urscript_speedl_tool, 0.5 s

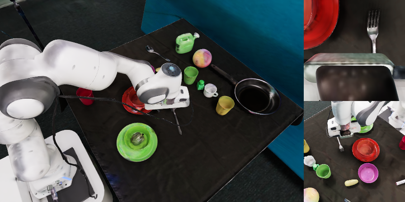R 69 785 455, 1 100 1, 100 -1 8, 46. Camera 860, 0 84 54, 100 0 0

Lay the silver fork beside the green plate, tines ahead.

speedl(in_tool([0.023, 0.029, 0.009, -0.01, 0.01, -0.14]), a=5)
rq_move(109)
